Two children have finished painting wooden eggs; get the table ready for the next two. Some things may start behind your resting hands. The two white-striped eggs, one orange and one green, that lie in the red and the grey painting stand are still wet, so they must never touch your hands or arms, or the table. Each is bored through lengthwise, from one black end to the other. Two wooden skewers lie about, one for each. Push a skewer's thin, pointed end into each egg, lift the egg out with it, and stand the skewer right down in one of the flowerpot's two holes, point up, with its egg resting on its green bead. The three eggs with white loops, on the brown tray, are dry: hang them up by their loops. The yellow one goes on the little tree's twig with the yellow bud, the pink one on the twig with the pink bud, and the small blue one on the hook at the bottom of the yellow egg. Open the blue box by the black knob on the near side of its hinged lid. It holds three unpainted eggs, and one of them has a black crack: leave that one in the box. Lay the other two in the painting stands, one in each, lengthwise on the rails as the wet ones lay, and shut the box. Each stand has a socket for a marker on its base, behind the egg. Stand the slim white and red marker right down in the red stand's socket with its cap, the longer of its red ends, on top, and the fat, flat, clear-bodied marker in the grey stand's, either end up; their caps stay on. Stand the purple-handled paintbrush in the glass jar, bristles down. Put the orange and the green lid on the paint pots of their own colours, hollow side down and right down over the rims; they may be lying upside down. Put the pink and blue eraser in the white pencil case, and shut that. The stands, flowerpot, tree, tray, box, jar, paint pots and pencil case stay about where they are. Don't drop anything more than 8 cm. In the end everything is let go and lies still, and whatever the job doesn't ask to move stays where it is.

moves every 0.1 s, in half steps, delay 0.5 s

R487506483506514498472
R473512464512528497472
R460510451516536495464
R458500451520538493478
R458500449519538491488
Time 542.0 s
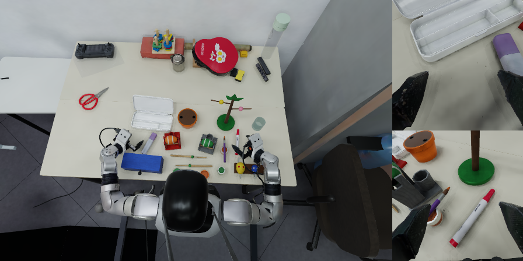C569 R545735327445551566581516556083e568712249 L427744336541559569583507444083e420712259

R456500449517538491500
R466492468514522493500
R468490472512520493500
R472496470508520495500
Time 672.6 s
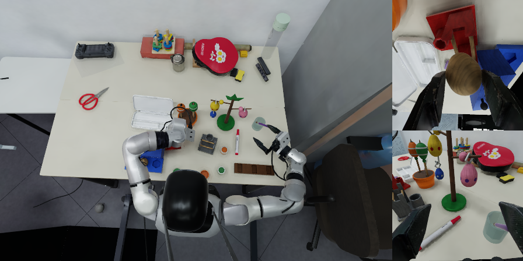C569 R564715332434519572574501568082e577684261 L470725326473596508491506401041e450667300

L500520498
L500520498
L500520498
L502518498500498500490
L502518498
L502518498
L500514498
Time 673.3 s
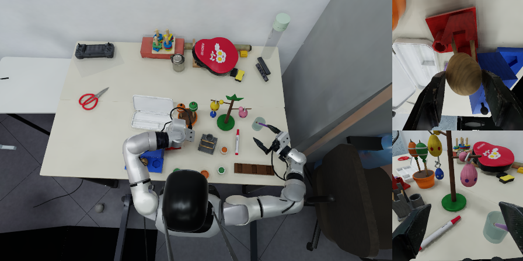C569 R564715332434519572574501568082e577684261 L470727326474596508492506401041e450668301

L500514498
L500516500
L500514498
L500508500500502500516
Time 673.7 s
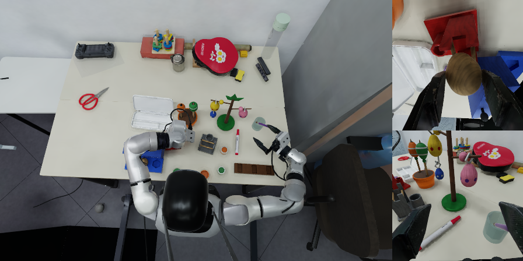C569 R564715332434519572574501568082e577684261 L470730326474596508493507400041e450670301

L500504500500502500516e504494500
L500504498500502500515e504492500
L498506496
L498506496
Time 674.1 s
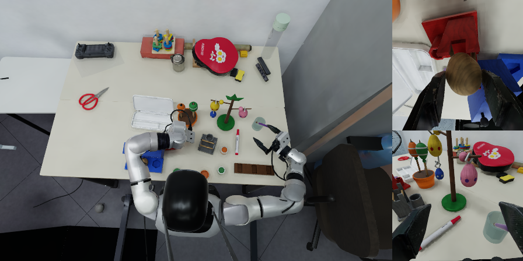C569 R564715332434519572574501568082e577684261 L470732325474596508493506400041e450671302

L498504498
hold
hold
hold
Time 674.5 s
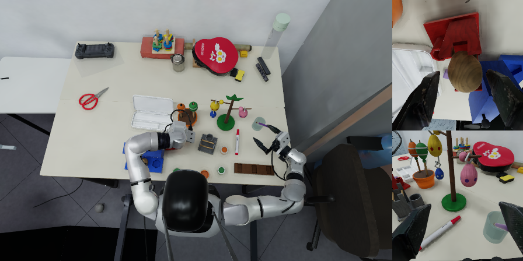C569 R564715332434519572574501568082e577684261 L471732326474596509493507401056e450671302

hold
hold
hold
L504478500
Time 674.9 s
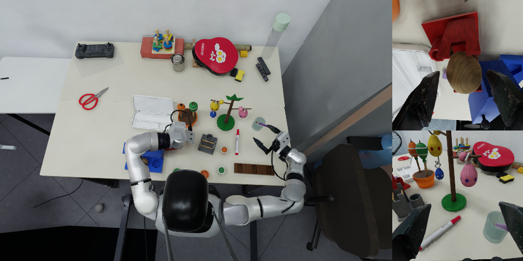C569 R564715332434519572574501568082e577684261 L470732326474596508493507401056e450671302

L508458497
L510444497
L510444495
L481464513506510498500
L452484536514522495500
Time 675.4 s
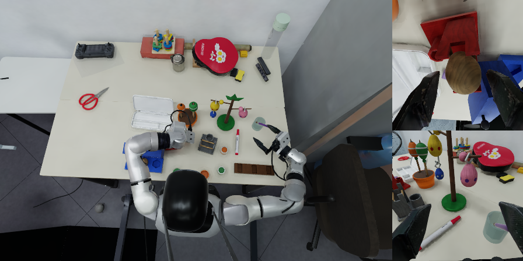C569 R564715332434519572574501568082e577684261 L470732326474596509492507401056e450669301

L452496534514522497500
L456500533518528499500
L450502536522534500500
L435502539526536500500
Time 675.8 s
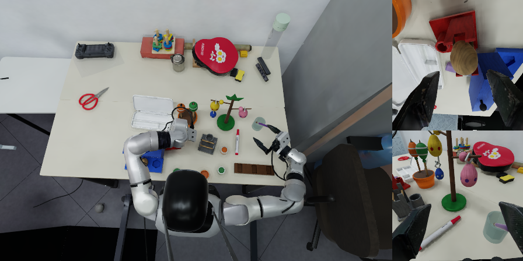C569 R564715332434519572574501568082e577684261 L472723326475596510491508401056e449664299

L442506532526542504500
L442506528527542506500
L444506524527542508500
L447508516527542508500
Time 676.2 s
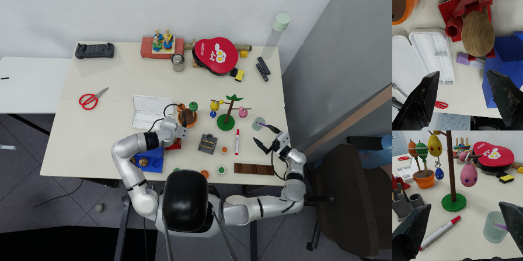C569 R564715332434519572574501568082e577684261 L463722331479595521479517404056e441663295

L449508512527540510500
L450508506525542510500
L454508501525542510500
L453508493523542512500
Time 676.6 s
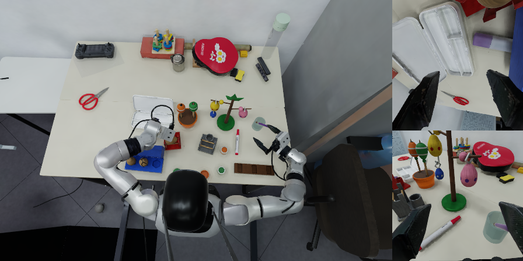C569 R564715332434519572574501568082e577684261 L451722337485590540460532414056e428664287

L455508491523542512500
L457506485521542515500
L459508481519542515500
L460508475517542515500
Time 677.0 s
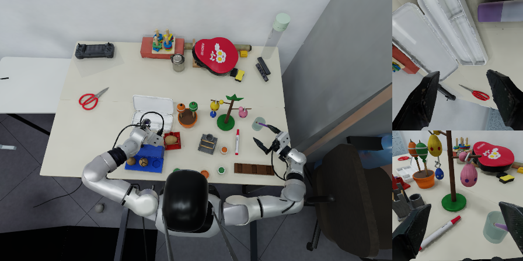C569 R564715332434519572574501568082e577684261 L439723339494580559439544434056e419668274

L462508469517544515500
L463510463515544515500
L465510458513544515500
L468510452511544515500
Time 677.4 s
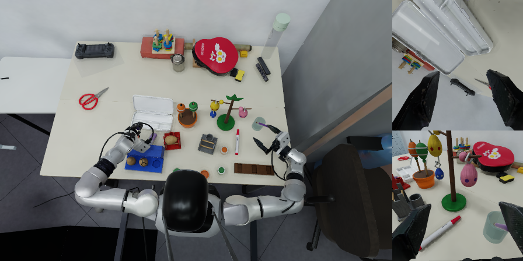C569 R564715332434519572574501568082e577684261 L431723337504570571424548457056e415671263

L470510448511542515500
L474510442509542515500e506488473
L478512439509542515500e507482479
L484508439509544517500
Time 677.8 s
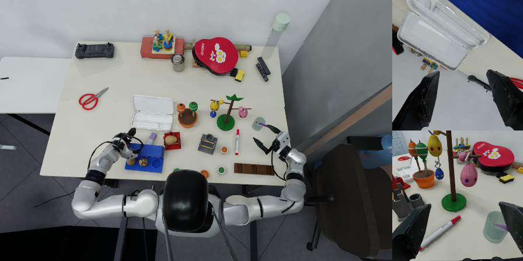C569 R564715332434519572574501568082e577684261 L424724332516563576414547480056e415674254

L488504441511544517500
L493526430503540520500
L499534432499534518500
L504528446499528516500
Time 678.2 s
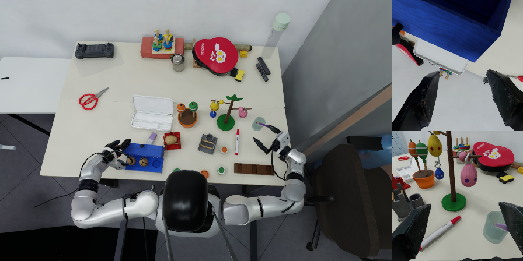C569 R564715332434519572574501568082e577684261 L419727322530561573409540504056e415674248

L505526462499518514500
L506528470497512512500
L506528473497508510500
L504526476495506508500e499488516
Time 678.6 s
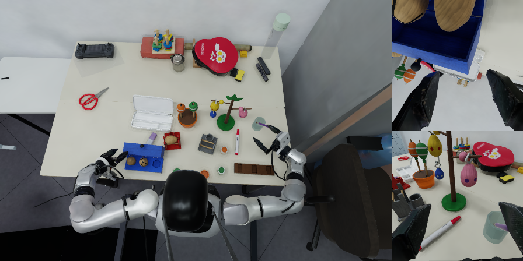C569 R564715332434519572574501568082e577684261 L417730311542562566409531529056e416671246

L504522478494504506500e499486518
L505514488
L502504498504502504500
L501512488498502504500
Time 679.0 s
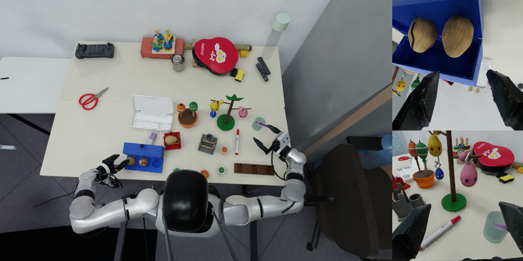C569 R564715332434519572574501568082e577684261 L419734305544565561411523540056e417670247

L499518480494502506500
L499516482494500504500
L497512486e501494510
L495508490e501494510
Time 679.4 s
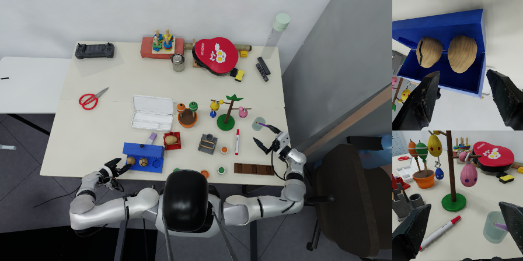C569 R564715332434519572574501568082e577684261 L420737303545568558412521543056e417668248

L496502496
L496496502
L496502496
L496502494
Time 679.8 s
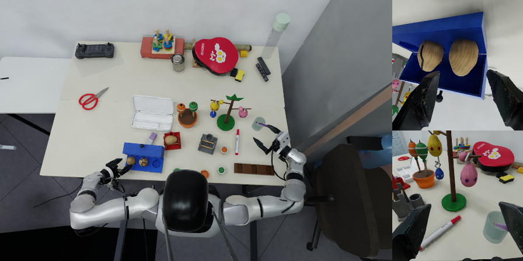C569 R564715332434519572574501568082e577684261 L420738302544569558412519544056e417668249

L496502494
L498502496
hold
hold
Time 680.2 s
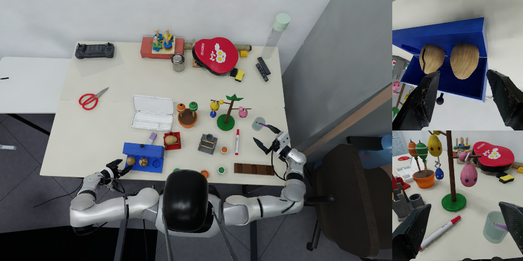C569 R564715332434519572574501568082e577684261 L421739301544570557412519544056e417668250

hold
L505510508500500500494
L509520515502498500494
L511528519
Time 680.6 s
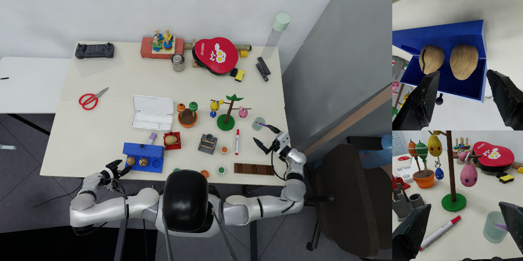C569 R564715332434519572574501568082e577684261 L420739301543570557412519543056e417668250

L510528521
L507522518
L507518516
L503512510
L503510508
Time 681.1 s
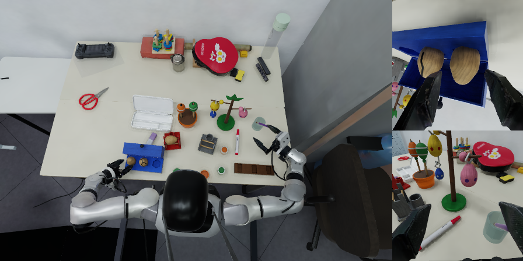C569 R564715332434519572574501568082e577684261 L422741302544570557412520543051e416669252

L500506504500500502460
L500504502500500500460
L500502500500502500460
L500502500498502500460
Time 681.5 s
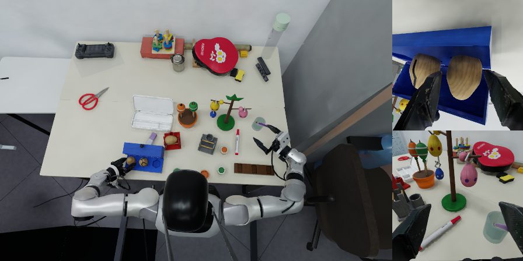C569 R564715332434519572574501568082e577684261 L423745305543569558412519543051e415671256

L500502500498500500460
L500486498
L500472500
L502460500
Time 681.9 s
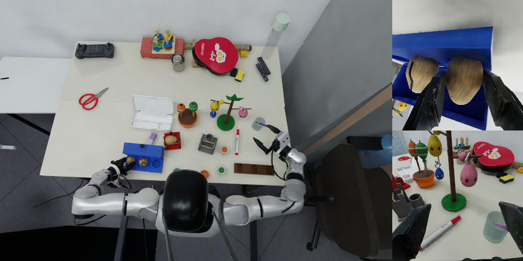C569 R564715332434519572574501568082e577684261 L423746306543569558412519543041e415672257

L508458501
L508470501
L510486503e504490502
L508494503e501494510
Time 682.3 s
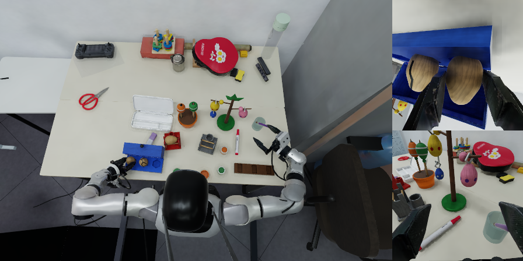C569 R564715332434519572574501568082e577684261 L423744306542570558411519542041e415671256

L507492510506504500490
L507486518508504499490
L505492510
hold
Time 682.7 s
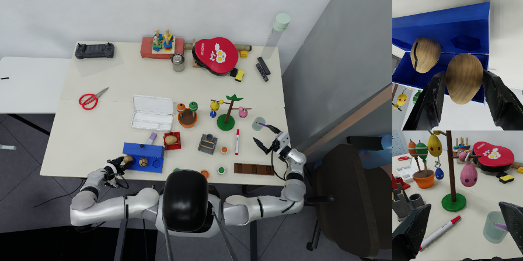C569 R564715332434519572574501568082e577684261 L422739305542570558411519541041e416668251

hold
hold
hold
L505492490493500486490
